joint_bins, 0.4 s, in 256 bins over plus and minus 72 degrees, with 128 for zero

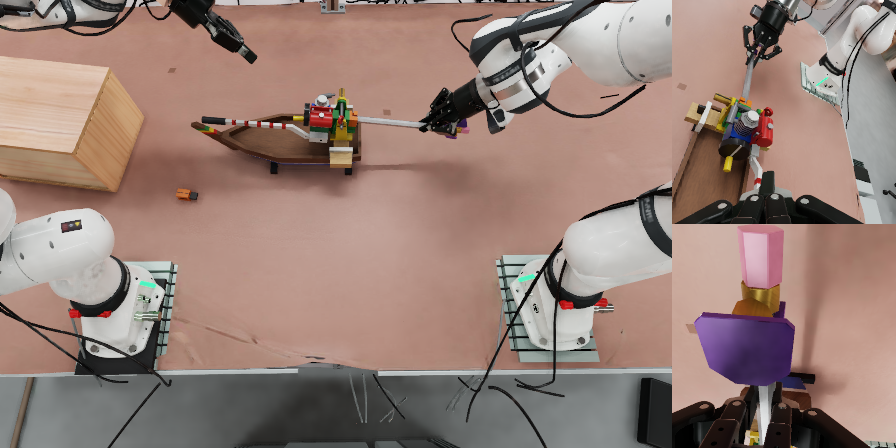R joints 6 1 20 -147 76 147 51, 404 -233 138, 4 63 -78, -100 3 -3, 17. L joints 19 5 -36 -115 -50 102 73, 438 181 349, -37 -70 -61, -83 -5 56, 0. Camera -225 8 1027, 37 -1 -93, -2 -100 0

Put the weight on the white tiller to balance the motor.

128 128 128 128 128 128 128 1 124 126 128 126 136 126 124 0
